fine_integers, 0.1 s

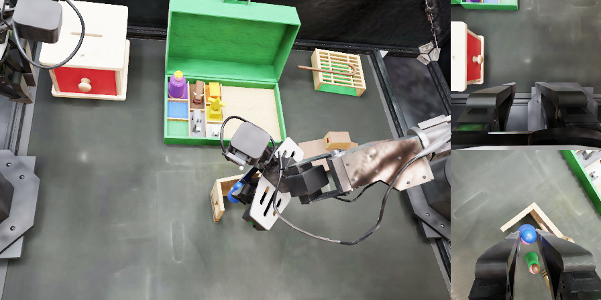R -16 25 104, 27 40 -88, 85 -53 2, 17. L 106 352 206, 1 -37 -93, -100 0 -1, 25. Camera -260 191 700, 46 -21 -86, -10 -98 19
-1593,2537,10359,-24770,-13880,-6498,1717,10560,35224,20613,20149,-20139,3954,2479

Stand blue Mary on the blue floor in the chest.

-966,3217,13454,-24699,-13520,-6648,184,10576,35234,20628,20146,-20142,3954,2376
